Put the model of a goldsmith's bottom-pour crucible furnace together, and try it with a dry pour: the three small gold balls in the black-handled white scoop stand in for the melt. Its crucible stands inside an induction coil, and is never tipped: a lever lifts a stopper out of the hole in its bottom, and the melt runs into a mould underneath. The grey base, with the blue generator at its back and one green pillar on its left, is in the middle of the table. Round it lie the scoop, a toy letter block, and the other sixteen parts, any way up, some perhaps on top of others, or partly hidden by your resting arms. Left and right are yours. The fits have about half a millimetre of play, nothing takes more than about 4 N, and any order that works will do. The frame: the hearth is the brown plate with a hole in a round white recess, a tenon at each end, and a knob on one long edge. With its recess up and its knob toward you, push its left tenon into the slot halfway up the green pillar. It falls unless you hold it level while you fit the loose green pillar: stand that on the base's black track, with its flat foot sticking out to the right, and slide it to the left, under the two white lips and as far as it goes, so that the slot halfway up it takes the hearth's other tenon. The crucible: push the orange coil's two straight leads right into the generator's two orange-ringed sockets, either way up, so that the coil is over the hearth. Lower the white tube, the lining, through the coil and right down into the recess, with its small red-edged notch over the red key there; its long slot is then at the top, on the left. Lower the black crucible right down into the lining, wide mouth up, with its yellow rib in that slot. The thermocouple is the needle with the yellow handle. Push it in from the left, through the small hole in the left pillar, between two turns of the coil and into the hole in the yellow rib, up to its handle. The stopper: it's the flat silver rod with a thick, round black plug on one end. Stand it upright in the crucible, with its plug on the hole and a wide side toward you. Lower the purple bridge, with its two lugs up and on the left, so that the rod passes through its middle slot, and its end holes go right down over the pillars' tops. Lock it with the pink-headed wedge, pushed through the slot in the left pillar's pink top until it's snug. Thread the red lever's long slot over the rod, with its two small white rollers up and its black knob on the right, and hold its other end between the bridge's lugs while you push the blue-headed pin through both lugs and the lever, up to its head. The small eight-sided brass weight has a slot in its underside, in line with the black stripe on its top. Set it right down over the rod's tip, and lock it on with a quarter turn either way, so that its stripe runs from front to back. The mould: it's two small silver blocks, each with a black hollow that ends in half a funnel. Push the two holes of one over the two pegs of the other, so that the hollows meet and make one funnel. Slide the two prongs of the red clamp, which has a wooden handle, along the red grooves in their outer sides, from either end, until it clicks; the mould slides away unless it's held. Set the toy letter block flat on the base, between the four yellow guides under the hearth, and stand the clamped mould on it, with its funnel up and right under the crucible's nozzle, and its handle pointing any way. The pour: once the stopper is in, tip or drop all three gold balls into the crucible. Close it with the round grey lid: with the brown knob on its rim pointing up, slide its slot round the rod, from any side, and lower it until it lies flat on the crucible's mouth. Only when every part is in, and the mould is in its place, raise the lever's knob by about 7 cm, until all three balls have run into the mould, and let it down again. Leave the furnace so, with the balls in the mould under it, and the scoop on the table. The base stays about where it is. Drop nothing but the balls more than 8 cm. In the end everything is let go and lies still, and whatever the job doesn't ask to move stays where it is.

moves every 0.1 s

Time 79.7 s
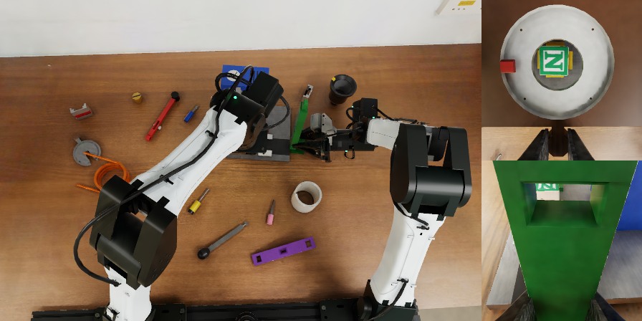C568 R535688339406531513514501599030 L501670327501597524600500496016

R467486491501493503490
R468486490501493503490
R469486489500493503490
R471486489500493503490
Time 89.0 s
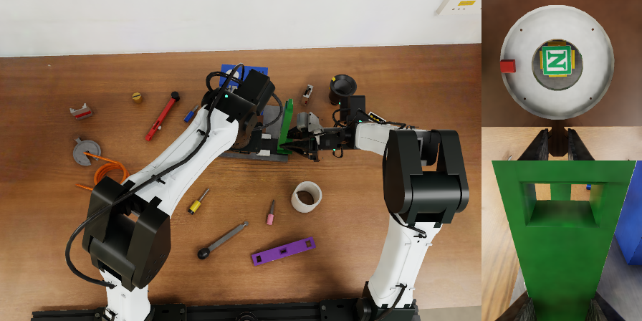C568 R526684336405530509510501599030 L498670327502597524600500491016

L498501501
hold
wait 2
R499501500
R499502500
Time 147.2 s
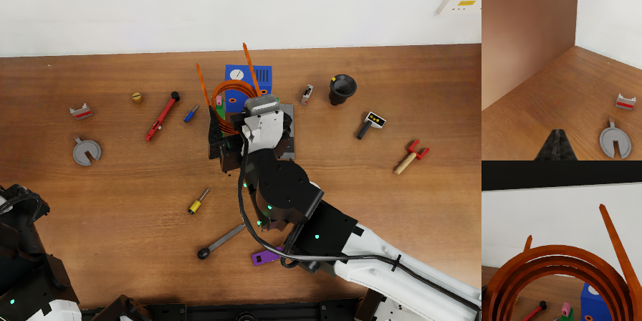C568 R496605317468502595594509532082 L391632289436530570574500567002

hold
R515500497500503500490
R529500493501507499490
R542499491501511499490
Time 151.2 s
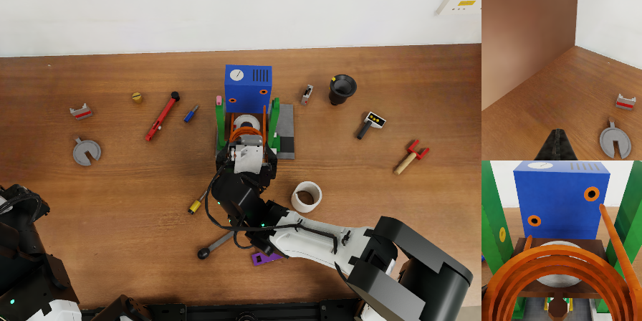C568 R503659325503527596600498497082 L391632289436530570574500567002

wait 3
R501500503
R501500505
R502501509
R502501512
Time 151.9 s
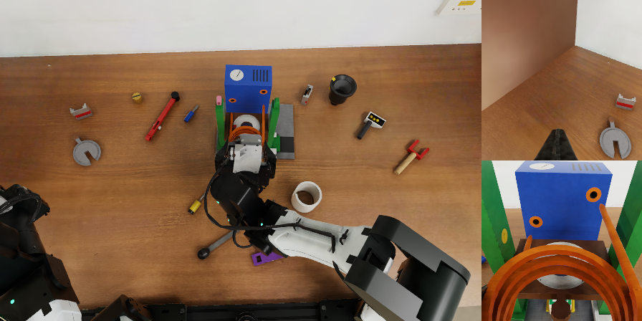C568 R502659325503527596600499497082 L391632289436530570574500567002

R502502513
R503501513
R503501512
R503501513
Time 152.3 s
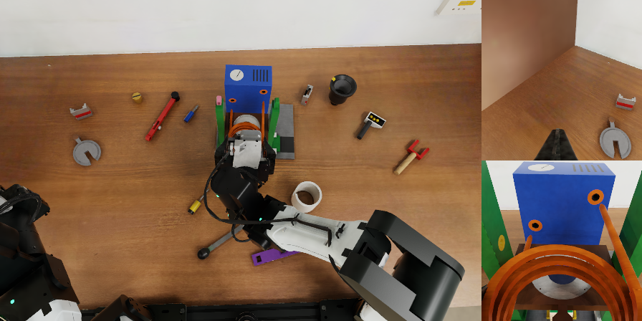C568 R502659328503527596600499497082 L391632289436530570574500567002

R503502513
R503502511
R503501508
R502500506
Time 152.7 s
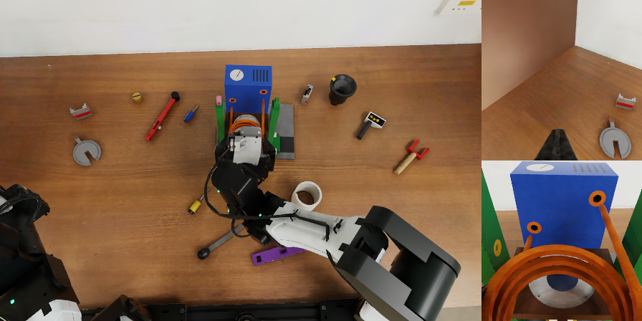C568 R502660330503527596600499497082 L391632289436530570574500567002

R503500505
R503500505
R503500505
R503500504
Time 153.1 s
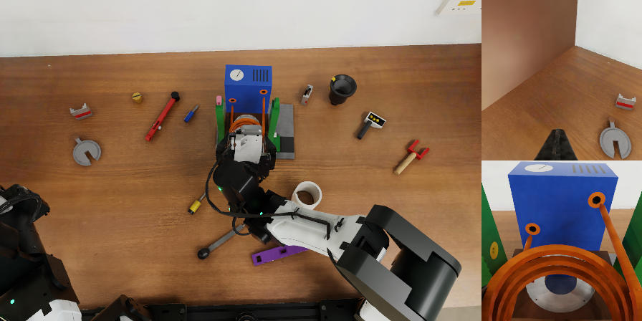C568 R503660331503527596600499497082 L391632289436530570574500567002

R501500502
hold
hold
hold
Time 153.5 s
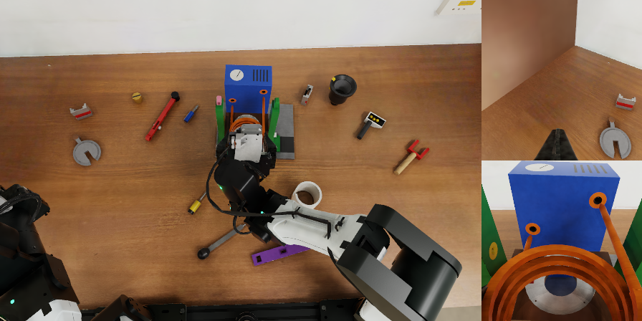C568 R503660331503527596600498498082 L391632289436530570574500567002

hold
R501500502
R500500504
R500501506
R499501508
R499502507
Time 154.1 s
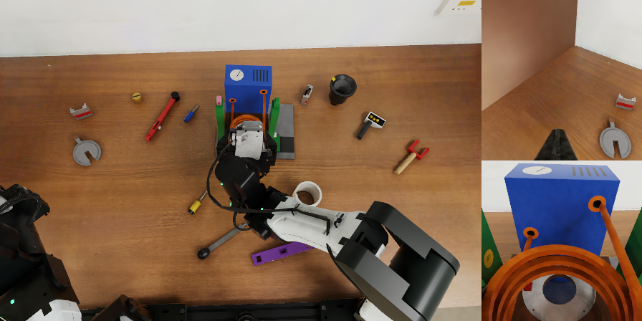C568 R503660333503527596600499497082 L391632289436530570574500567002

R499501506
R498501505
R499501503
R499502502
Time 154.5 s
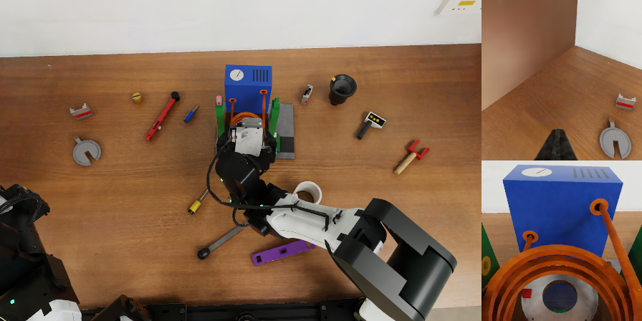C568 R503660334503527596600499497082 L391632289436530570574500567002

R499502500
R499502500
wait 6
R500501502
R500501505
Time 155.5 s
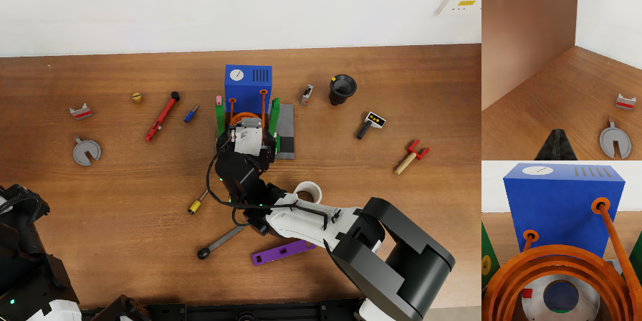C568 R503660335503527596600499498082 L391632289436530570574500567002

R500501507
R501501508
R501500506
R501500503
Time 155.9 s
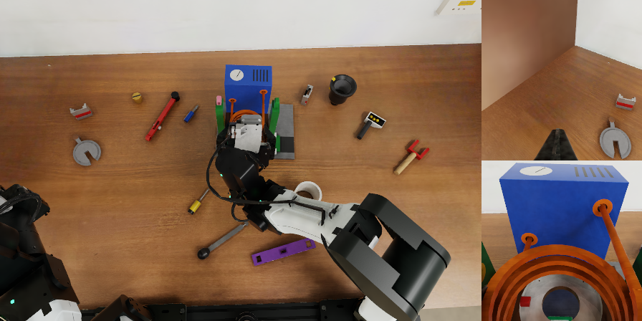C568 R503661337503527596600499497082 L391632289436530570574500567002

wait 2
R500500504
R501500506
R501500508
R501500508
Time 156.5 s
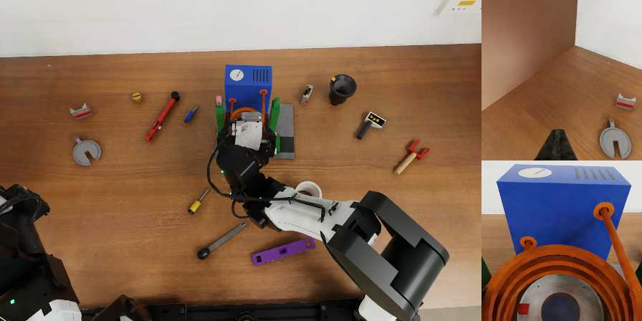C568 R503661339503527596600499497082 L391632289436530570574500567002

R500500509
R500500507
R500500506
R501500506
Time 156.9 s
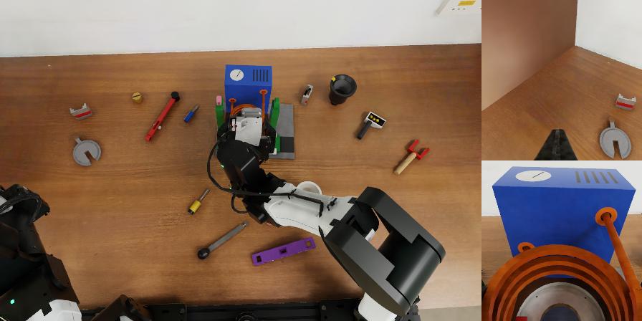C568 R503661341503527596600499497082 L391632289436530570574500567002

R500500504
R500500502
R500500502
R500500502
R500500502
R500500502
R500500502
R500500502
R500500502
R501500502
R501500502
R501500502
R501500502
R500500500
R499501499
R499501499500499500514
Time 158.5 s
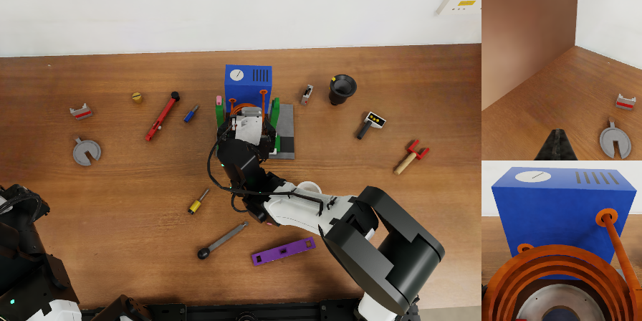C568 R503661341503527596600499497082 L391632289436530570574500568002

R499501499500499500505
R499501499
R498502498
R499502497
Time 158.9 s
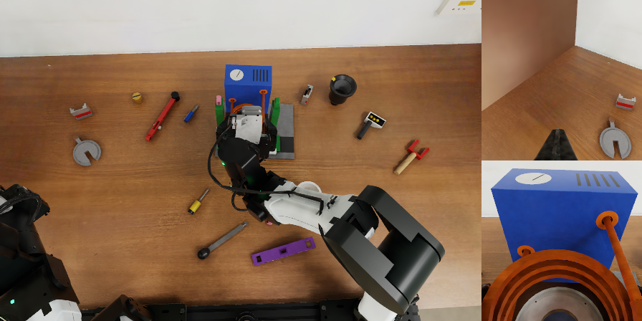C568 R503661342502527596600499498087 L391632289436530570574500568002

R499502497
R499502497
R499502497
R499502497
R499502497
R500502497
R500502498
R501503498
R501502498
R501503498
R501503498
R501503498
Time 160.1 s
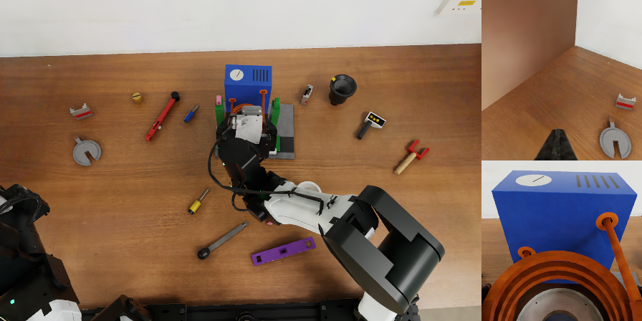C568 R503660342502527596600499498086 L391632289436530570574500568002

R501503498
R501503498
R501502499
hold
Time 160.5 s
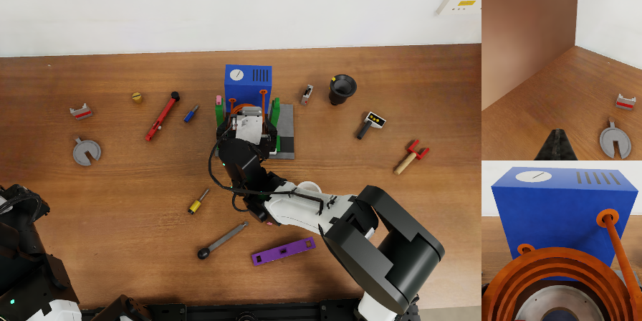C568 R503661342502527596600499498086 L391632289436530570574500568002

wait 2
R500500495
R499499491
R498495481
R498488473
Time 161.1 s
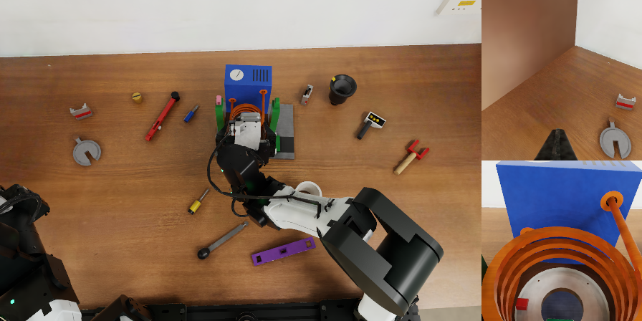C568 R502664338501530595600496500086 L391632289436530570574500568002

R502480470
R505472472503502504500
R514471471503501504508
R520474467503499504508
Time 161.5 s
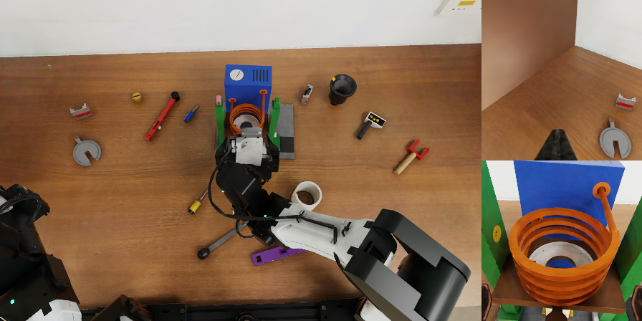C568 R504661327499531595600497502091 L391632289436530570574500568002

R517478475503499503505
R519482476502498502500
R523487473501496501500
R525488471500495500500
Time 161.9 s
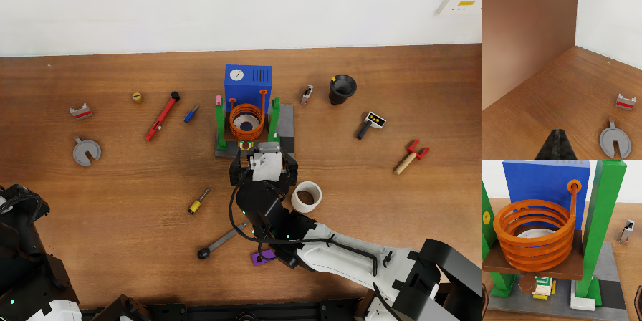C568 R512658318496531595600497505094 L391632289436530570574500568002

R526491476497493499500
R529496481493492497500
R524498487493493497500
R525499489492493498500
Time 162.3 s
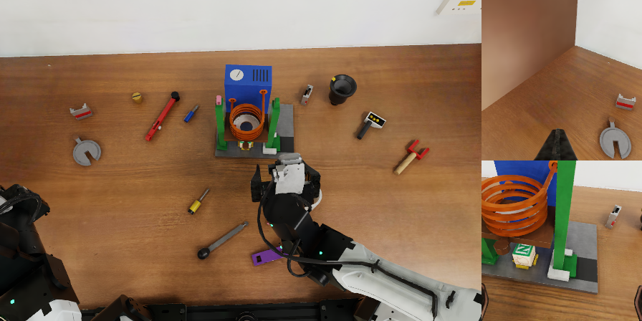C568 R522659310492539592599494511094 L391632289436530570574500568002

R527504487489492497500
R526505488489492498500
R522505485489492500500
R521509480488491500500
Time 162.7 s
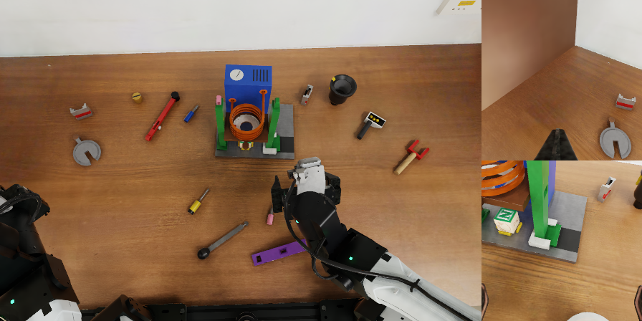C568 R532663305490553584598492517094 L391632289436530570574500568002

R521511477488491500500
R517511477489492502500
R513511478490492503500
R511510480491493503500
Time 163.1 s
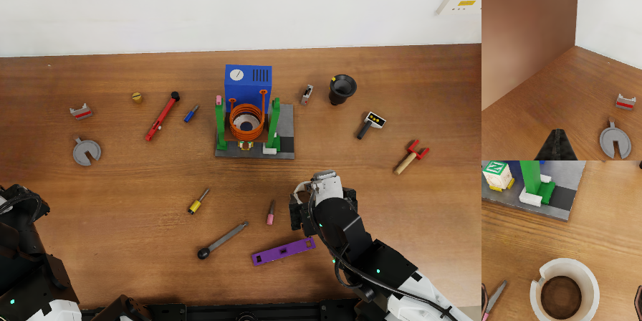C568 R540668297486565575597495523094 L391632289436530570574500568002

R508508483493494503500
R503503490496495502500
R501506495497496501500
R501508498497497501500
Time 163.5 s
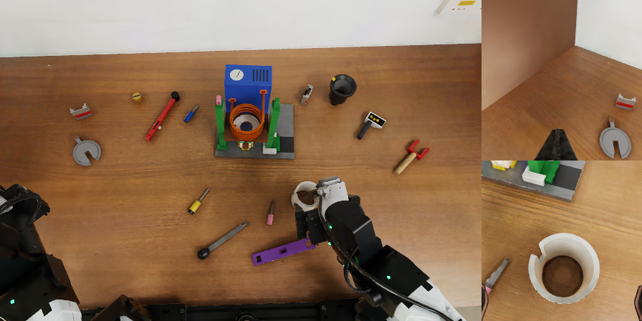C568 R542671293482569570597499526094 L391632289436530570574500568002

R503510498497497500500
R502508500498497501500
R501504501
R499504503
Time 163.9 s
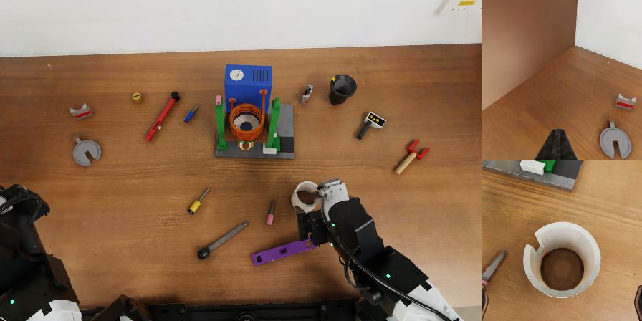C568 R542673293480571568596501527094 L391632289436530570574500568002

R498504505
R499505506
R501504504
R501501503
